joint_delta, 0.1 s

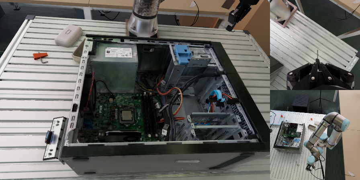R joints 143 -99 132 -122 -90 20, 108 368 117, 0 0 -100, -55 83 0, 3. Camera 735 -123 484, -59 11 -80, 5 99 10

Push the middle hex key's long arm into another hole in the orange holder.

R408425446629498408497
